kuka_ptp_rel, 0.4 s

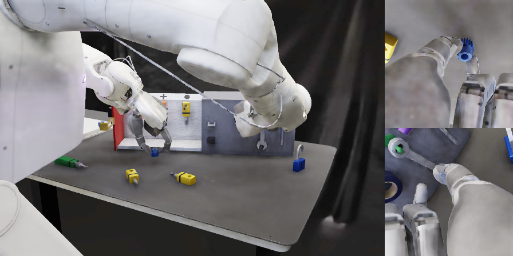R joints 35 -76 38 79 124 -43 -24, 490 -408 114, 96 -2 -30, 1 -100 9, 20, tips -42 -85 195, -38 -109 193, -23 -77 97, -3 -80 91, 15 -86 82. L joints 80 -8 -21 83 -111 17 -13, 367 -139 37, 7 5 -100, 60 -80 0, 16, tips -40 86 195, -39 110 195, -20 77 100, 0 78 93, 19 82 85. Camera -416 -695 397, 84 46 -29, 48 -87 0

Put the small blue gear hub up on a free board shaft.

R: GRIP(22.2)
L: PTP_REL {A1 1.44, A2 -1.68, A3 1.25, A4 5.65, A5 1.63, A6 2.65, A7 -2.97}
L: GRIP(0.0)
